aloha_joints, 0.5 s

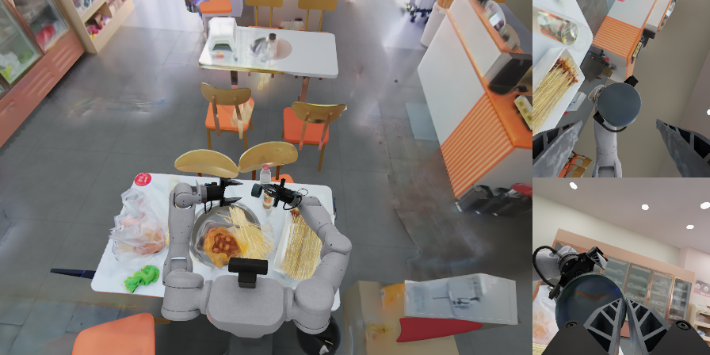R joints -30 -62 5 -46 92 -48 68, 529 -8 331, 16 92 36, 94 -25 24, 3. L joints 65 -69 -93 -88 -177 41 81, 484 88 337, 28 -94 -21, 43 -7 90, 75. Camera -169 -43 1407, 57 2 -82, 7 -100 3
[1.138, -1.205, -1.617, -1.538, -3.096, 0.713, 1.414, 0.91, -0.530, -1.083, 0.095, -0.794, 1.609, -0.830, 1.185, 0.03]

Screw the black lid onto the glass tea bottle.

[1.138, -1.206, -1.618, -1.538, -3.096, 0.712, 1.414, 0.91, -0.569, -1.158, 0.215, -0.697, 1.581, -0.823, 1.284, 0.00]
